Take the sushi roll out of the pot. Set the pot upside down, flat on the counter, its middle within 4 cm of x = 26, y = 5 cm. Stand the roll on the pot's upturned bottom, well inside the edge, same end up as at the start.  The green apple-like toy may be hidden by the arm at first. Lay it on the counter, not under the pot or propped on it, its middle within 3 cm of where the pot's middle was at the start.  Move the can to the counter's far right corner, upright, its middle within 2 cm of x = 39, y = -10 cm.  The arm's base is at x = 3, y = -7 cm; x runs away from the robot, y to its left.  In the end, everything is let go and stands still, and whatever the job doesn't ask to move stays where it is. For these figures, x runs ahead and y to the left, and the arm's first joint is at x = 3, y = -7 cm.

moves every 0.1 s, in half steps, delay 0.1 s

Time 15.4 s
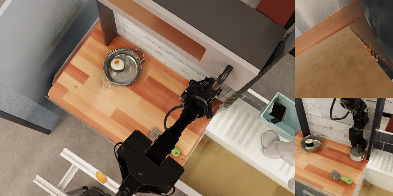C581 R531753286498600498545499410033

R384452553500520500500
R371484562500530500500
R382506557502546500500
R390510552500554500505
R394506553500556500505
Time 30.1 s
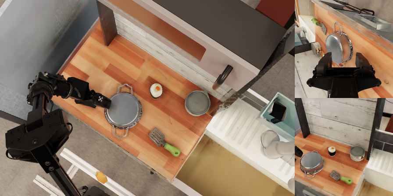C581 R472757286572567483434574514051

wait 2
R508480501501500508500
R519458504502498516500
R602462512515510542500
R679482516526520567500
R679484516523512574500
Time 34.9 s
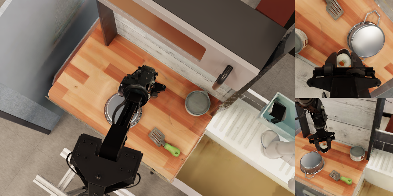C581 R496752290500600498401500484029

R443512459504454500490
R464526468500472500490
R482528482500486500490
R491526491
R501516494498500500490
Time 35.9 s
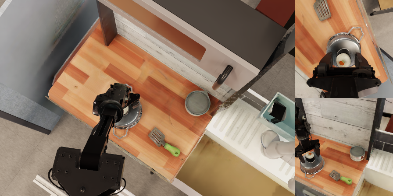C581 R485755283500600500410500456049

R500502496
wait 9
R502472500
R502442502500502500500
R556446463500496500500
R612462426500488500500
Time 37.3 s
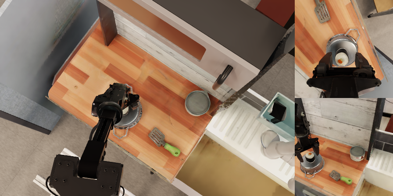C581 R486750281500600499411499454049

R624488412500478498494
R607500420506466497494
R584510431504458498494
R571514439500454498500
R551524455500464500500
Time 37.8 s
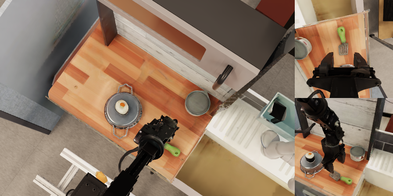C581 R510749263500600500432500427042

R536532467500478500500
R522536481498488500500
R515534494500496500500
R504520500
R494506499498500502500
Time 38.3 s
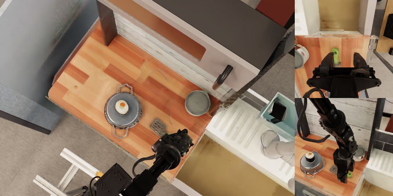C581 R516756258500600500445500417042

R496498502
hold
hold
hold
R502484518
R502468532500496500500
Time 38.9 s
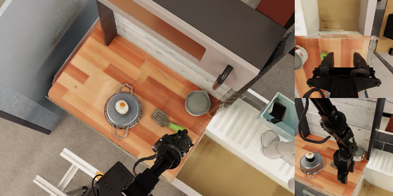C581 R516757258499600500445499417042

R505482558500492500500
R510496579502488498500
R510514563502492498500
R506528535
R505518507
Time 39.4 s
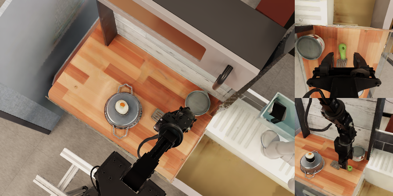C581 R519755271500600500449500414042

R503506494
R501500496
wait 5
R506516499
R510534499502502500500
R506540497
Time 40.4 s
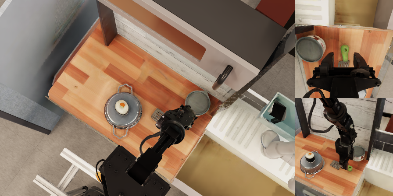C581 R519758272500600501449501414042

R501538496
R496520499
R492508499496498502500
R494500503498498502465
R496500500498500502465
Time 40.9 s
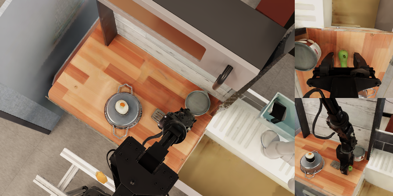C581 R519764271500600500449500414028

R500500500500500500479
R500500500500500500487
R498502500498500500487
R500500500500500500487
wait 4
R498470498498502502490
R495440495
R458428552500486498490
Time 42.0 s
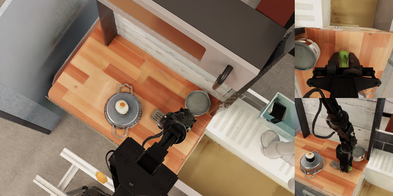C581 R519761270499600499449498414020

R416430605503470496490
R398462621504470498490
R405486611502482500490
R415502597500488502490
R422508590498488502490
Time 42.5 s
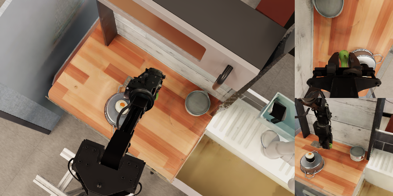C581 R500750295501600501462501407020

R437520578498492502490
R452530570
R474552537
R490568517500502500490
R496558502
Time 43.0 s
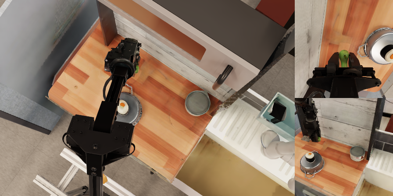C581 R491757309500600501466501406020

R496542500
R502518500498500500490
R507506495
R505502495498500500514
R501502496498500500514
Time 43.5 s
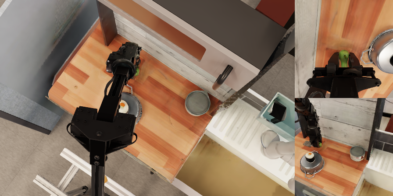C581 R491764309500600500465500406021

R500502498498500500511
hold
hold
hold
hold
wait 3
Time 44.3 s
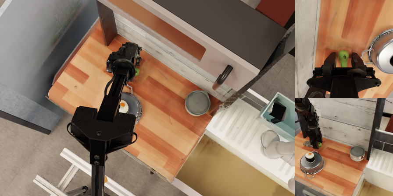C581 R491764309500600500465500406033

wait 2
R500474496
R501446494498502498500
R501410488
R498384484
R504404483
R510436485504504500500
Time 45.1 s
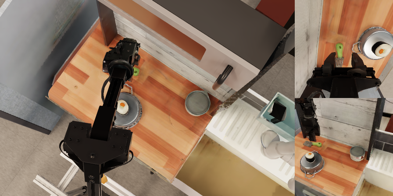C581 R490748306500600498465498406033

R503470492502500500500
R496488500502496500500
R494494503
R498494502
R500496500
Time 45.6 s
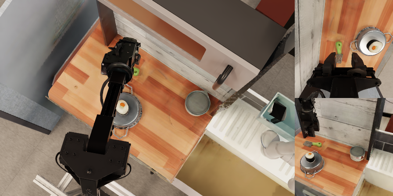C581 R490743305500600499464499407033

R500496498
R500496498
R500496500
R500496500
R500496500
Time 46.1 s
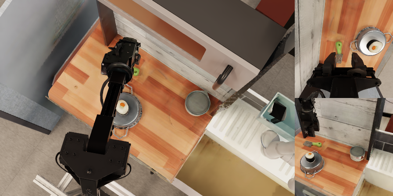C581 R490743305500600499464499407033

R500496498
R500496498
R500496498
R500496500
R500496500
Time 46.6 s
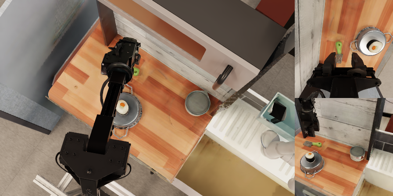C581 R490743305500600499464499407033

R500496500
hold
R500496500
R500496500
R500496500
R500496500
R500496500
hold
R500496500
done
